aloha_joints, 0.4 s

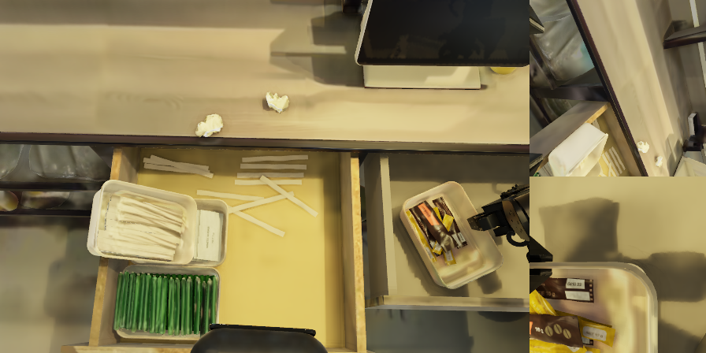R joints 64 -111 -31 -86 99 -47 -28, 384 -500 -142, 8 18 -98, -41 90 14, 4. L joints 51 55 97 -123 33 66 -83, 265 532 198, 70 -40 -59, -50 -86 -2, 105. Camera 143 -10 904, 31 1 -95, 2 -100 0
[0.896, 0.956, 1.691, -2.142, 0.582, 1.154, -1.453, 1.00, 1.122, -1.931, -0.544, -1.505, 1.736, -0.818, -0.494, 0.04]

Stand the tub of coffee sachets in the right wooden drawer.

[0.896, 0.956, 1.691, -2.142, 0.582, 1.154, -1.453, 1.00, 1.123, -1.934, -0.545, -1.502, 1.732, -0.819, -0.492, 0.33]
